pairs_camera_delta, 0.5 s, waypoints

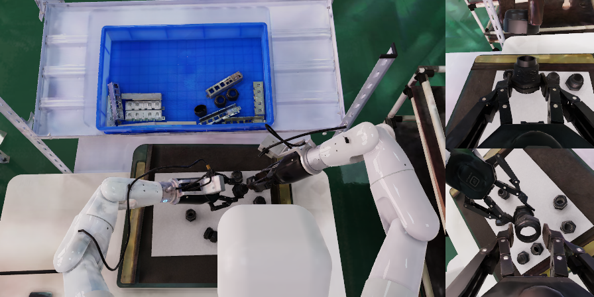R 97 99 1220, -56 29 78, 54 -58 61, 41. L 52 134 1285, 81 3 58, 15 95 -27, 40. Camera 1441, 0 -41 -91

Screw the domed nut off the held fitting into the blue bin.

R: position x=-7 y=-122 z=-63 rotation rx=+9.3 ry=+6.8 rz=+9.0 grip=-41 | L: position x=+0 y=+0 z=+0 rotation rx=+0.1 ry=+0.4 rz=-1.3 grip=-40
